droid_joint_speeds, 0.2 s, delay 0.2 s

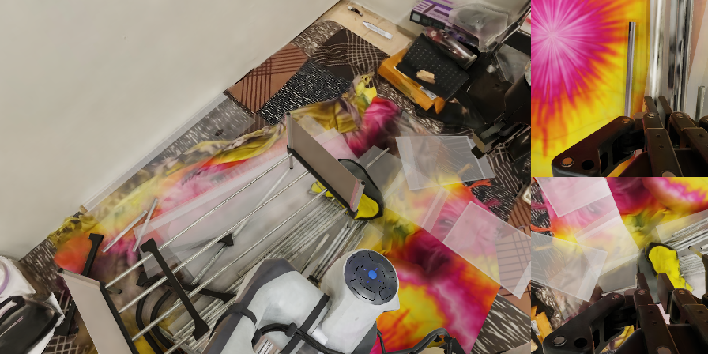R joints 14 -38 -30 -134 -18 100 -8, 346 -467 381, -1 -1 -100, 1 100 -1, 16. L joints -27 10 -33 -135 9 142 0, 249 -136 117, -1 1 -100, 92 39 -1, 7. Camera 242 11 890, 40 -20 -90, -44 -90 0

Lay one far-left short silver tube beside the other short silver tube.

[0.00, 0.00, 0.00, 0.00, 0.00, 0.00, 0.00, 0.82, -0.19, 0.28, 0.11, 0.02, 0.34, 0.21, -0.31, 1.00]
